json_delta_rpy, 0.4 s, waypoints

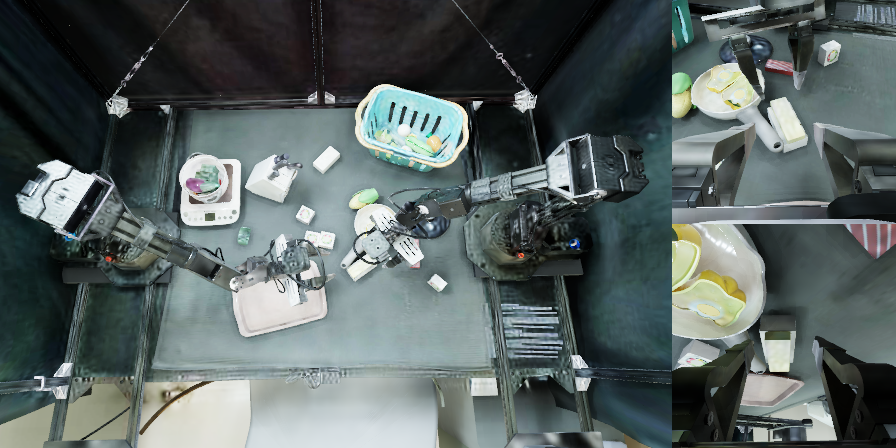R -40 -140 51, -28 39 -88, -83 -56 1, 50. L -78 -17 126, 21 -86 -46, -97 -24 -1, 45. Camera -271 -30 1015, 31 -1 -95, -1 -100 0

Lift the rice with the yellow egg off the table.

{"right": {"position": {"x": -12.7, "y": 19.1, "z": -34.6}, "rotation": {"roll": 0.2, "pitch": -0.2, "yaw": 0.2}, "grip": 0.76}, "left": {"position": {"x": 0.0, "y": -0.1, "z": 0.2}, "grip": 0.68}}
